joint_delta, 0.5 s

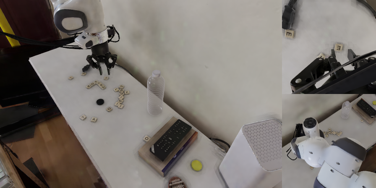R joints 30 47 -24 -117 46 156 108, 553 21 42, 0 0 -100, 69 -73 0, 34. Camera 177 -588 575, 51 50 -70, 69 -73 -3

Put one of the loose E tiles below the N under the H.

R512512490513514489572499
